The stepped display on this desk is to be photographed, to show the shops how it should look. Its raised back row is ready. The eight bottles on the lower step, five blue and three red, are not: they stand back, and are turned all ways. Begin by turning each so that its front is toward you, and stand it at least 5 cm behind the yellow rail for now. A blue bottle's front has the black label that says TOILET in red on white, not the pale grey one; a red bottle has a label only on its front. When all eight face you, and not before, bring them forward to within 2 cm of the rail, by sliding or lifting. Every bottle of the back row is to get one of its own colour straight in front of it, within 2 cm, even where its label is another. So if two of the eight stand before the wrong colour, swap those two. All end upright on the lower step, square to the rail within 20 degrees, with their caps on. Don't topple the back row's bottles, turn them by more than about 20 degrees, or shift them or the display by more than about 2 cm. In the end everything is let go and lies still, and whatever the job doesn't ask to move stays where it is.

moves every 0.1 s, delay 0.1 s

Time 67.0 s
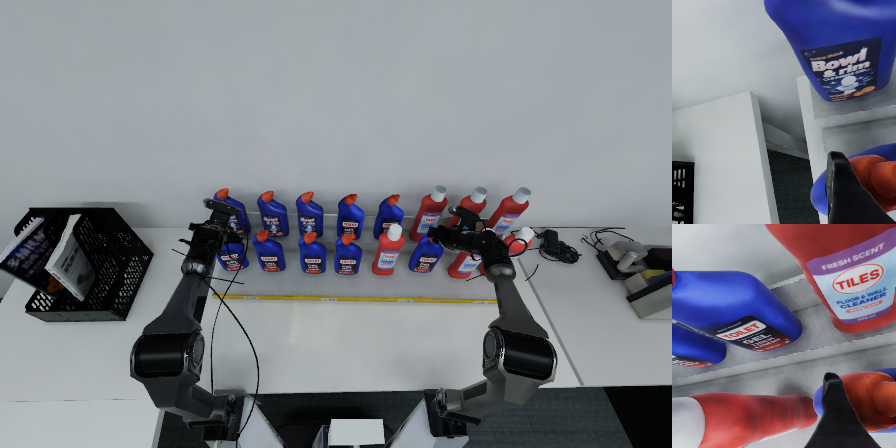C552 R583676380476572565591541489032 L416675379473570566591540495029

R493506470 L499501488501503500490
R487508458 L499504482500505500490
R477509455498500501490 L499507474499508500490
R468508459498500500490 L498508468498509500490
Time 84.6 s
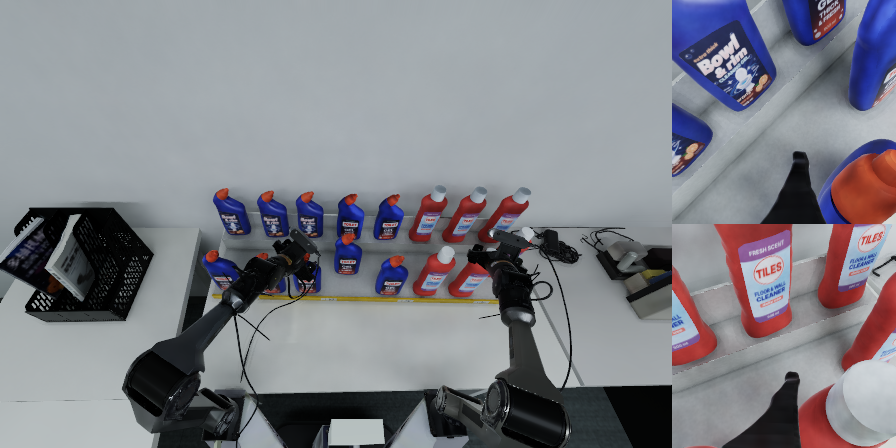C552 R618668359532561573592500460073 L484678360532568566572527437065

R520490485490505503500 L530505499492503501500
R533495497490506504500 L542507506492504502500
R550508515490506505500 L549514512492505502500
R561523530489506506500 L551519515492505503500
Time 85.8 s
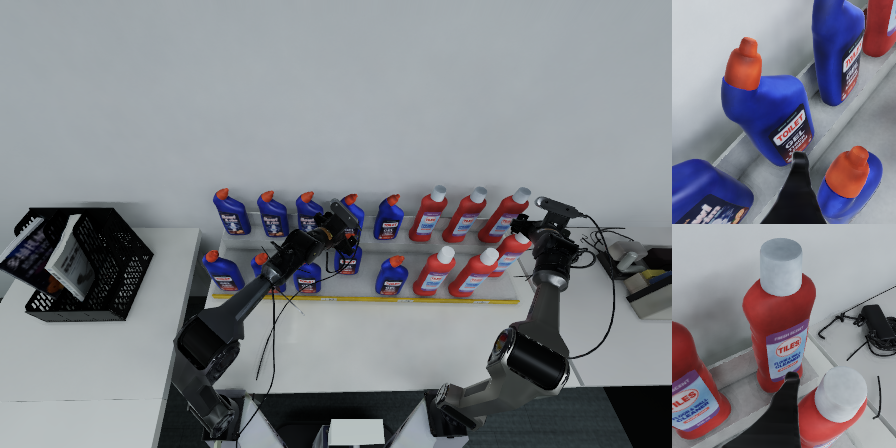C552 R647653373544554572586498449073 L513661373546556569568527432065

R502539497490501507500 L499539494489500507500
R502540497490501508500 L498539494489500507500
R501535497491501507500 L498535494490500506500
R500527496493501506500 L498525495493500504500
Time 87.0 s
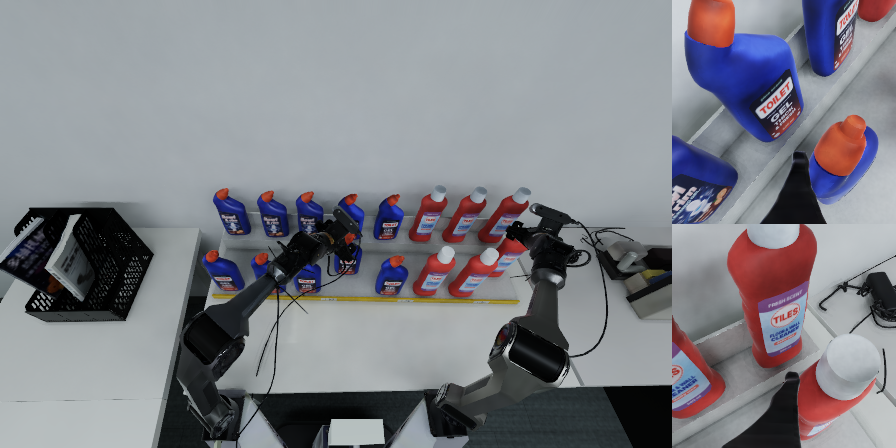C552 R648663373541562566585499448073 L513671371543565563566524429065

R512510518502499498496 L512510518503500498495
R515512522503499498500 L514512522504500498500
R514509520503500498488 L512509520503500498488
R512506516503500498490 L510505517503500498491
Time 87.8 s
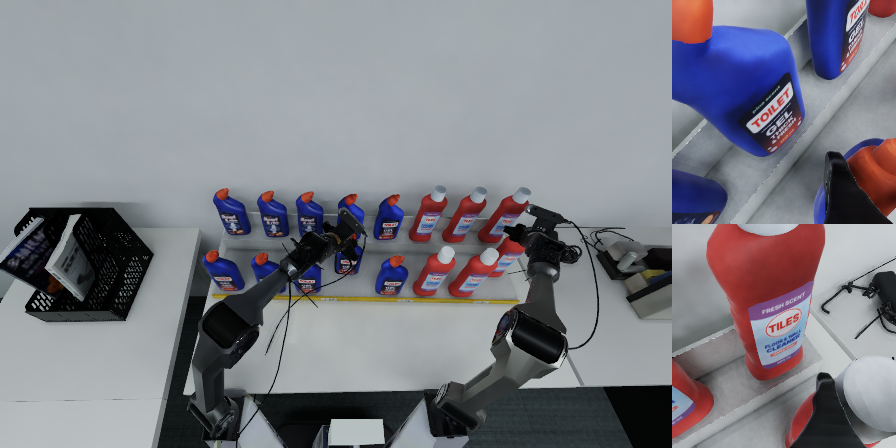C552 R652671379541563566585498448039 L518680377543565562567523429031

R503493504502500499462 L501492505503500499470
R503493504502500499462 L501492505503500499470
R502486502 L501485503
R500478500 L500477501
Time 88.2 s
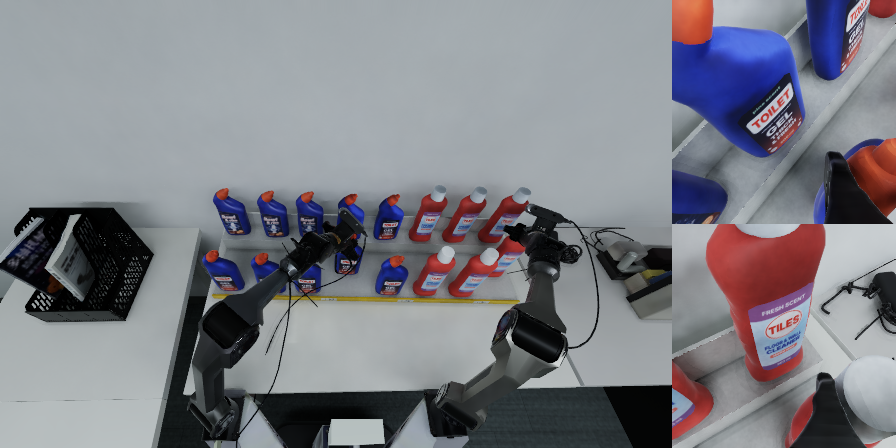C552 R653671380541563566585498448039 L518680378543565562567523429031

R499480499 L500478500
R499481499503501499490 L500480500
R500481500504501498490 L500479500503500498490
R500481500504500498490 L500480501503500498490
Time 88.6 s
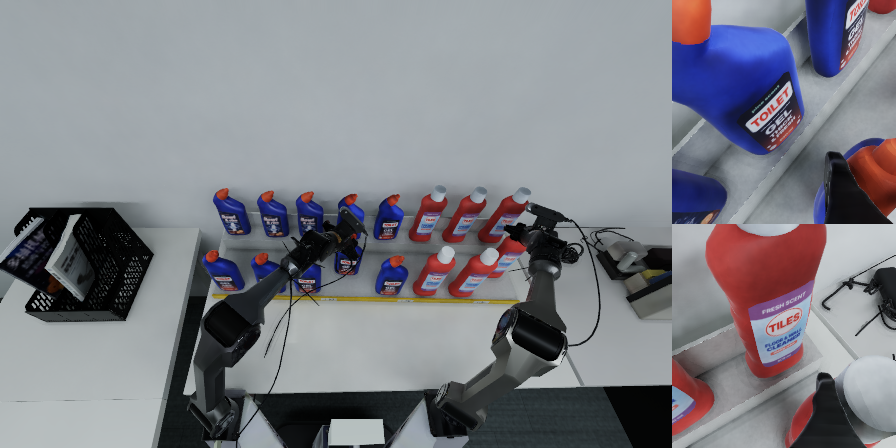C552 R652671380540565565585498448039 L518680378542567561566523429031

R500481500504500498490 L500480501504500498490
R500481501504500498490 L500479501504500498490
R500482501504501498490 L501481501504500497490
R501482501504501498490 L501482501504500497490
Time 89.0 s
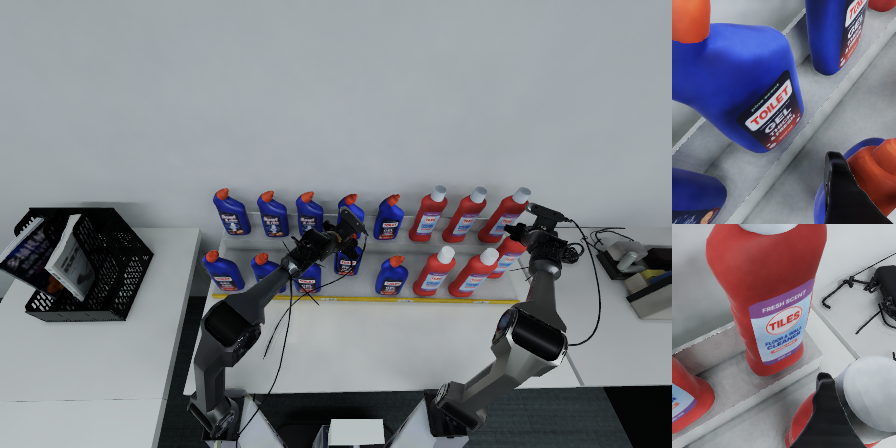C552 R652671379540565564585499448039 L518680377542568560566523428031

R501484501504500498490 L501483502504500497490
R500485501504500497490 L501485502504500497490
R500489501503500498490 L501488502503500498490
R501493501 L501493502
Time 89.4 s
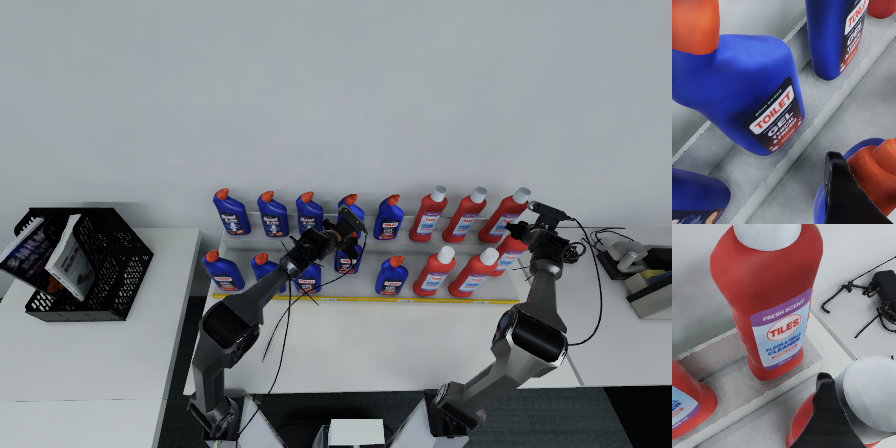C552 R652668379541564565585499447039 L518677377543566562566523429031

R501497501 L501497502
hold
hold
hold
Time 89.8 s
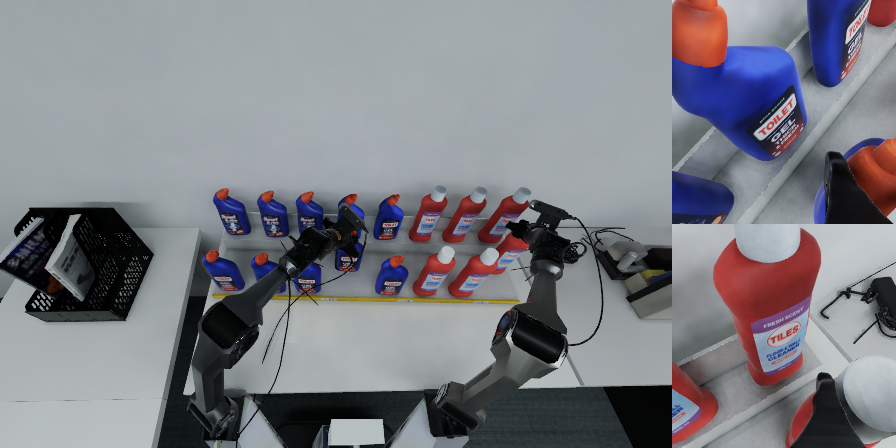C552 R652667380541563566585499447039 L518675378543565563566524429031

hold
hold
R500503493 L501501494
R501505487 L501500488501500501490
R501507473 L502502474501499501490
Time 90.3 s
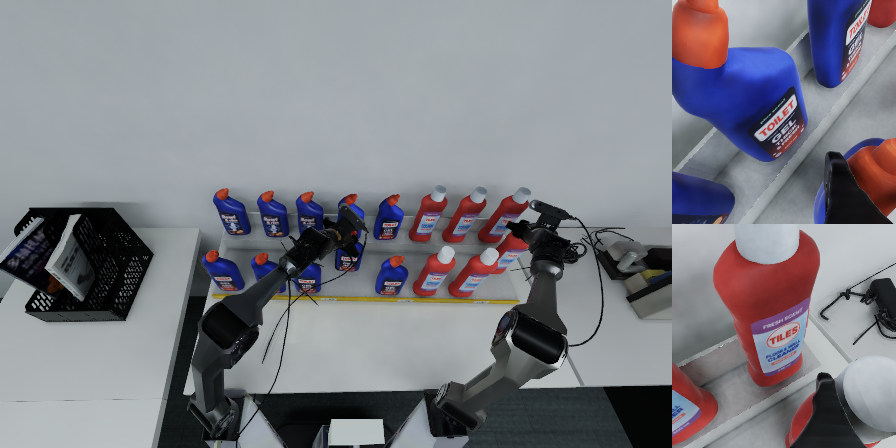C552 R653667379542562567585499447039 L518675377543564563566525429031

R501508461498500500490 L503505461
R501507457498501501490 L504507456499498500490
R500506458 L503507457498498500490
R499505469 L502507468
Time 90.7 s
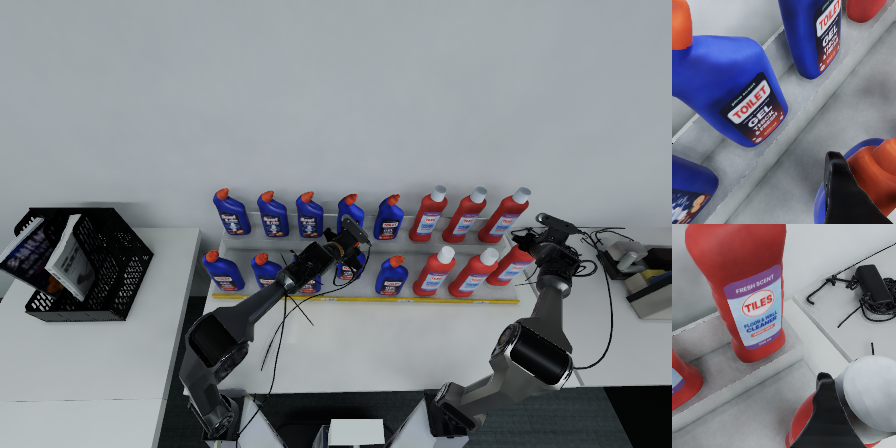C552 R653667367542562566584499446039 L519674366542564565567526431031

R498505479 L500506478499498501490
R499510490 L496511490498498500490
R499516496 L493516498496499499490
R499521498498499502490 L492522500495500500490
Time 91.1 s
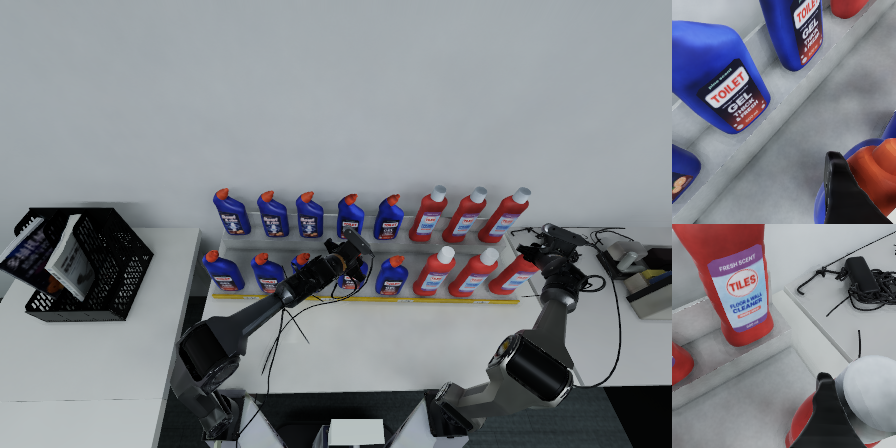C552 R653668360543562566584499446039 L520675359542563565568525432031

R499523499497499502490 L494525500495500501490
R498528498495499504506 L493531498494499503504
R497533498494499506500 L493536497493498506500
R497534498493499507536 L493535497493498506536
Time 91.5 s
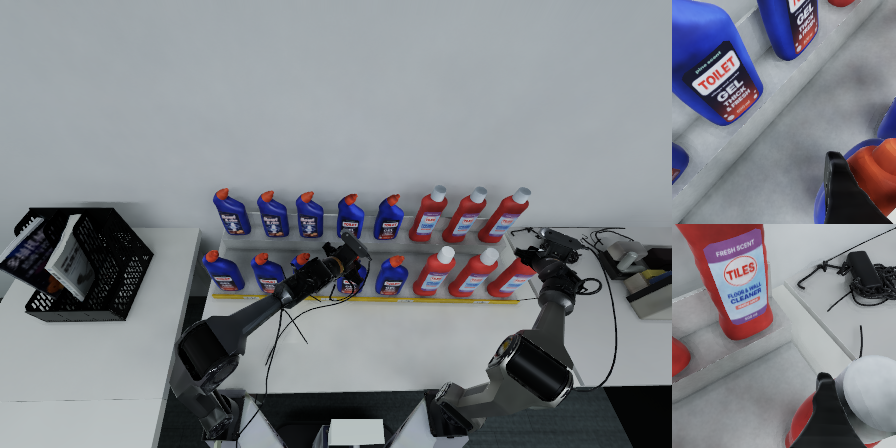C552 R653671360542562566585499447039 L519679359543565563568522430031

R496536497492499507535 L493533498493498506535
R492528491492500507524 L489526492493499506526
R487522485492500507505 L484520484492499507507
R480506467493503507500 L477505466492502505507
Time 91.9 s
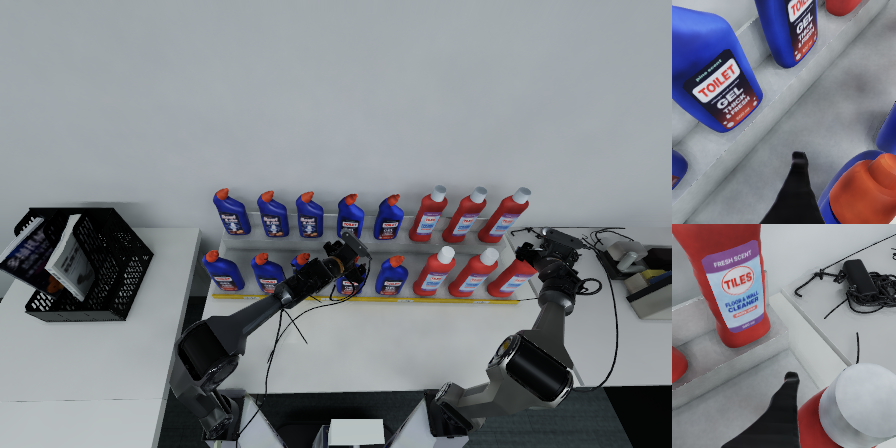C552 R654670360544560567584498446073 L520678359545563564569522431066

R474496451493506508500 L472497450490504505506
R473493443492510508505 L471497442488506505508
R476495443492512508505 L476499439487508505505
R483506456491511509500 L482510451487508505505
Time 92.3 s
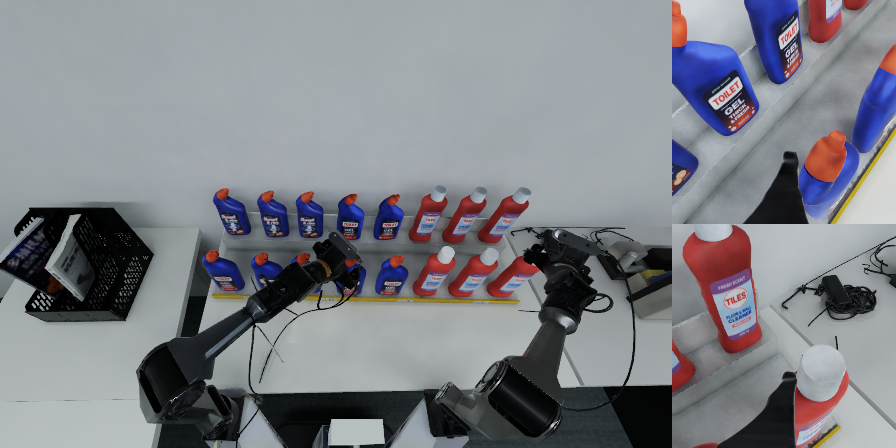C552 R648653347552554566579499439077 L514661347553557563567519428075

R489514467491510509500 L487519462488507506500
R494526481490506510500 L492531477488505508500
R496531490490503509500 L494540485488503510500
R497534495490501509500 L495544490488501511500
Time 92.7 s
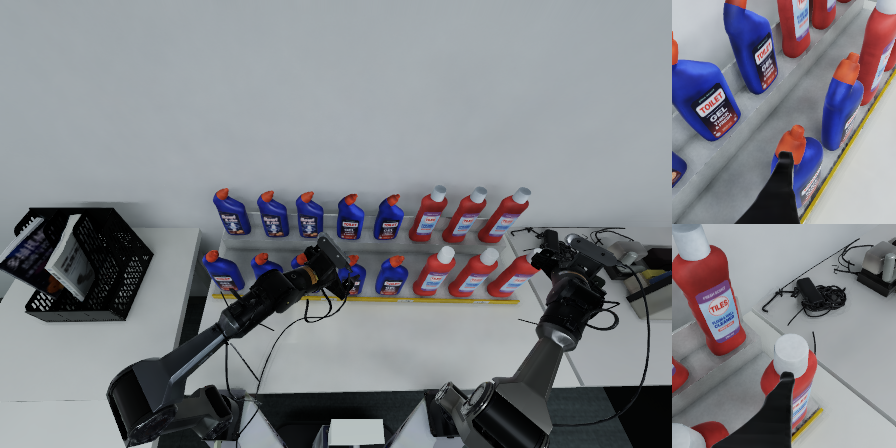C552 R646646337558553562573500431078 L512652338560554559562515423079

R497535497490500509500 L495545492489500512500
R497535497490500509500 L495545493489500511500
R497535497490500509500 L495544493489500511500
R497533498491500508500 L496538494490500510500
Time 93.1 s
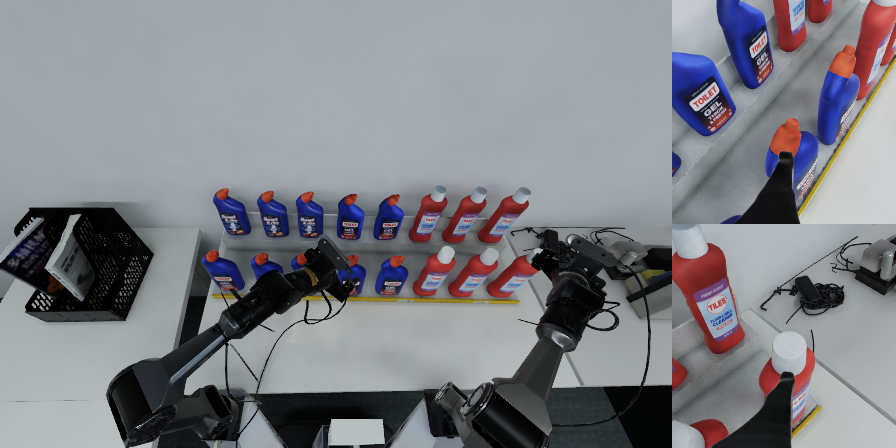C552 R646647337558554561572500431078 L511655336559557557562514423079

R499527499493500507500 L497526497493500507500
R500517500495500504500 L499514498496500504500
R500507500 L500505499
hold
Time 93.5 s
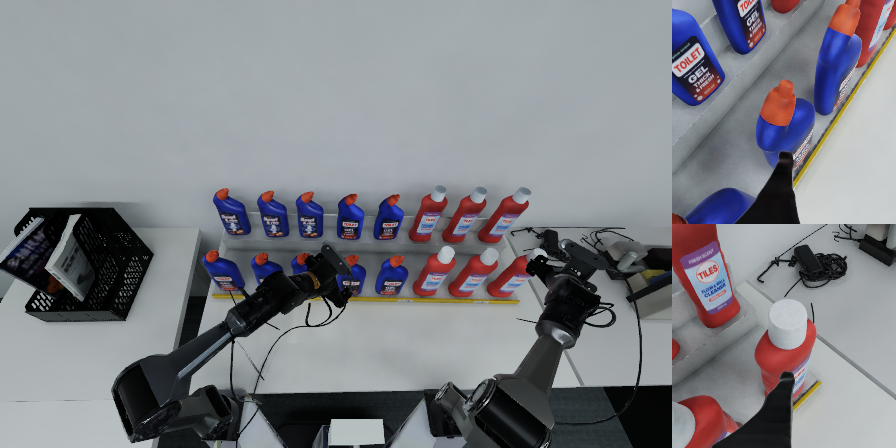C552 R645655336555562556572499431078 L510663335554565553561513422079

hold
hold
hold
hold
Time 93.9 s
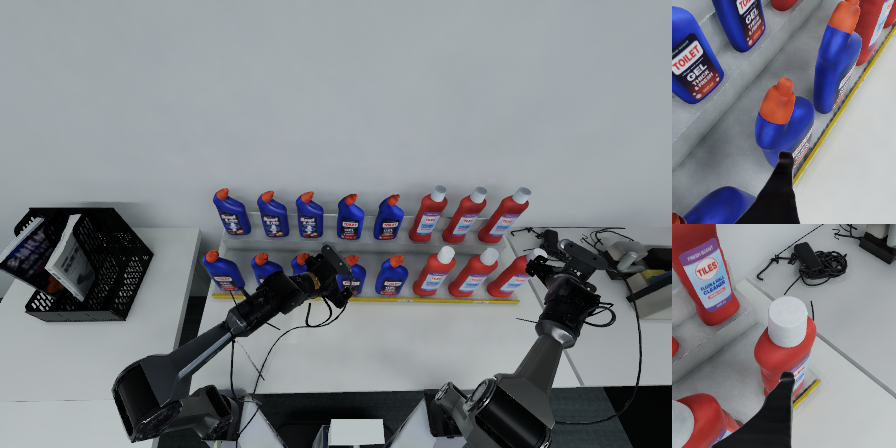C552 R645655336554563556572499431078 L510663335554565553561513421079

hold
hold
hold
hold
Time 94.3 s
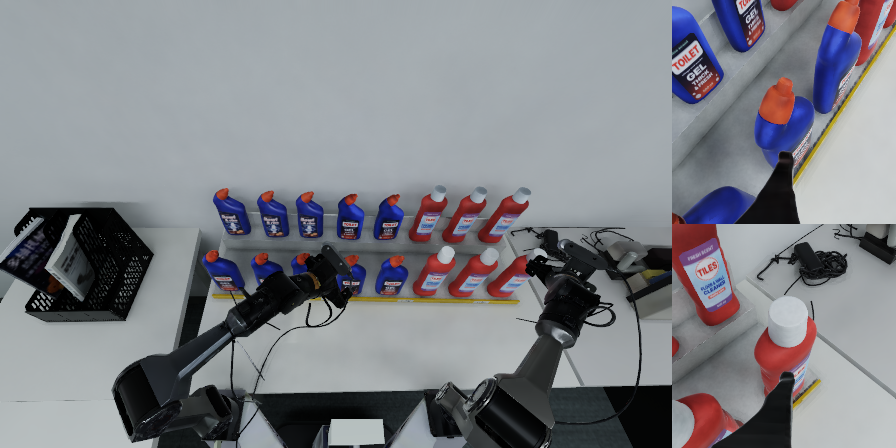C552 R645655336554563556572499431078 L510663335554565553561513421079

hold
hold
hold
hold
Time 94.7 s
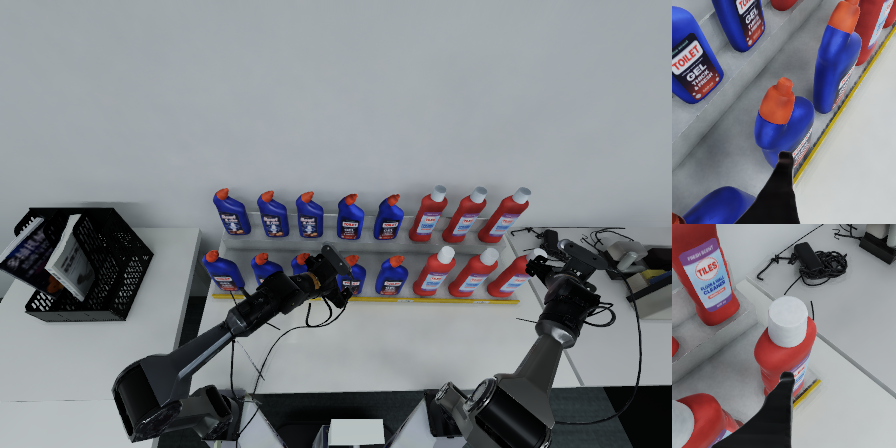C552 R645655336554563556572499431078 L510663335554565553561513421079

done
